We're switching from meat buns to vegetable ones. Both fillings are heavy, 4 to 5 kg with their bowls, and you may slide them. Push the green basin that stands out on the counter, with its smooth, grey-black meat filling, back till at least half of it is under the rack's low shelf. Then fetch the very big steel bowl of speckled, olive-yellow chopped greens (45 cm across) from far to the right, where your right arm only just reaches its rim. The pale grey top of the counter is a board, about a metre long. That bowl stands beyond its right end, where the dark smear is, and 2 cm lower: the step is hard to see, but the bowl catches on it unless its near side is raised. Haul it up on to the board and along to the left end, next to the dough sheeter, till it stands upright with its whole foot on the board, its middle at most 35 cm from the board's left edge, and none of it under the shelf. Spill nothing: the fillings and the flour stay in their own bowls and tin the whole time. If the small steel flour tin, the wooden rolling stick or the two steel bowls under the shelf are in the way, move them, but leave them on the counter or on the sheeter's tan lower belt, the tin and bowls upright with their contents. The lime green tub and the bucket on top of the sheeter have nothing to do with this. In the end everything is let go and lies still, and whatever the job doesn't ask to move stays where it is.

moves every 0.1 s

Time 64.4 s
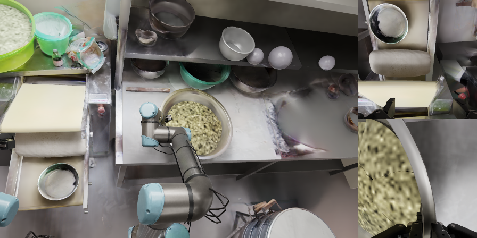C559 R551797409538588529411543486010 L390733338494588547401500488087

R480496500
R479497500
R477497499
R481497500
R480496499
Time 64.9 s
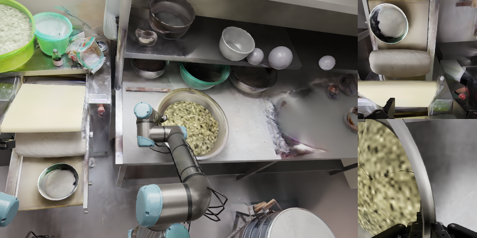C559 R545798408538588529411543486010 L390733338494588547401500488087

R480496499
R479496499
R481496500
R482497500
R483497500501501500490
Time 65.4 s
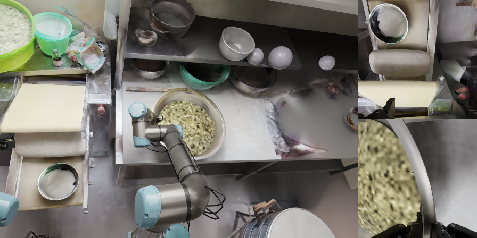C559 R540798407538588529411543486010 L390733338494588547401500488087

R483497500
R484497500
R485497500
R488497500
R489497500
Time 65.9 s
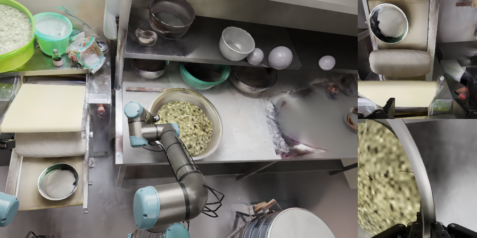C559 R535798407539588529411544487010 L390733338494588547401500488087

R490497501
R490497501
R490497501
R491497501
R491497501
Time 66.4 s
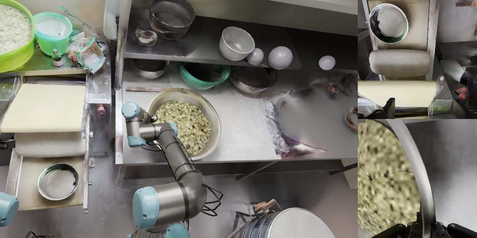C559 R533798406539588529411544487010 L390733338494588547401500488087

R492497501
R493497501
R494497501
R494496501
R494496501
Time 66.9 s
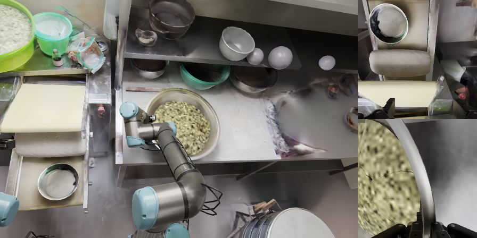C559 R531798406539588529411544487010 L390733338494588547401500488087

R494496501
R494497501
R496497501
R496497501
R496497501
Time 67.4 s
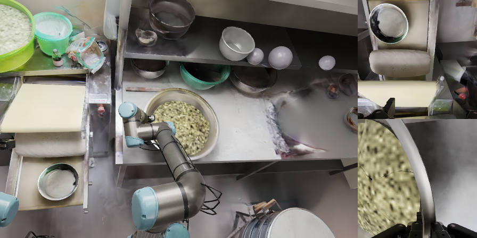C559 R530798406539588529411544487010 L390733338494588547401500488087

R495496501
R495496501
R494496501
R495497501
R496497501
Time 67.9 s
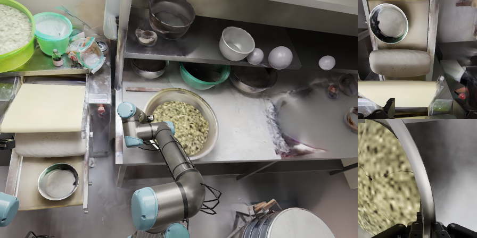C559 R529798406539588529411544487010 L390733338494588547401500488087

R497497501
R498497502
R498496502
R499496502
R499496502
R499496502
R499496502
R499497502502500499490
R499498502
R499499502
R499500501502500498490
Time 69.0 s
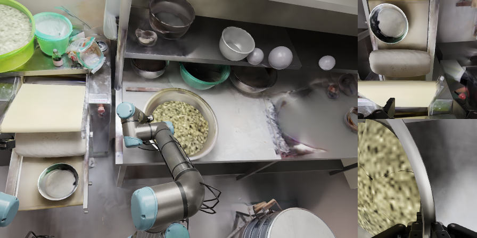C559 R528798406539587529411544487010 L390733338494588547401500488087

R499501501
R500501501
R500501501501500498490
R500501501
R501501501501500497490
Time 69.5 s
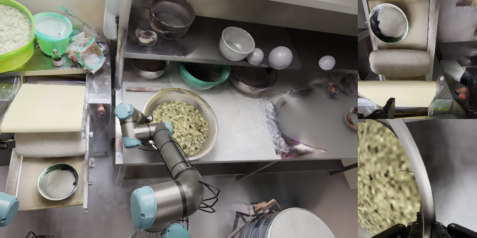C559 R528799406541586530412546487010 L390733338494588547401500488087

R501501501
R501501501
R502502501
R500500500500500500490
R500500500
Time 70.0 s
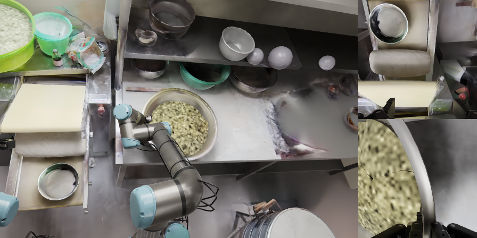C559 R528800406542586530413547487010 L390733338494588547401500488087

R499499500
hold
R499498500500500500530
R499498501501500500530
R499497501501500500538
R499497501501500500538
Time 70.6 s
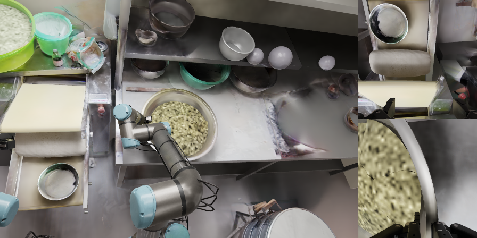C559 R527801406542586530413547487024 L390733338494588547401500488087

R495487497501500500540
R490479493500500500527
R481459486500500500531
R474442481500500500527
R473431473500500500527
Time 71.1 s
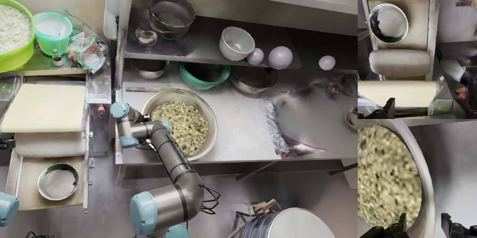C559 R524794404542586530413547487058 L390733338494588547401500488087

R473424466500500500523
R481441471500500500513
R488459479500500500505
R493477487
R497488493
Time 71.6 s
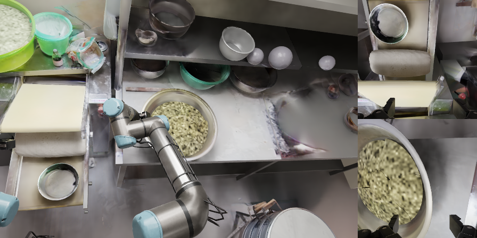C559 R518776396542586530413547487080 L390733338494588547401500488087

R499494496
R500497498
hold
hold
hold
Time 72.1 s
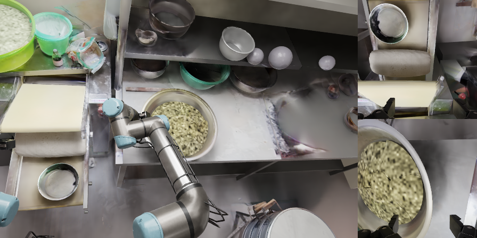C559 R518775395542586530413547487080 L390733338494588547401500488087

hold
hold
hold
hold
hold
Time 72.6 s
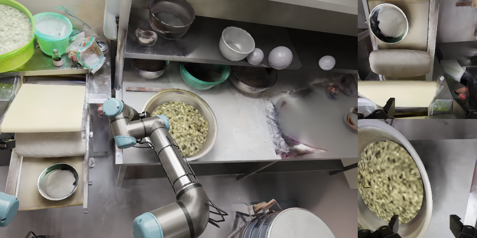C559 R518775395542586530413547487080 L390733338494588547401500488087

hold
hold
hold
hold
hold
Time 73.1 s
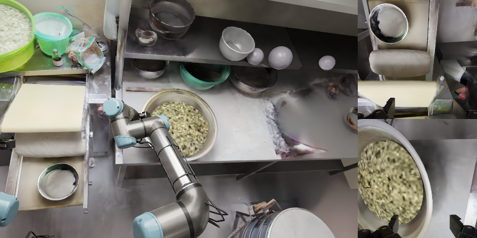C559 R518775396542586530413547487080 L390733338494588547401500488087

done
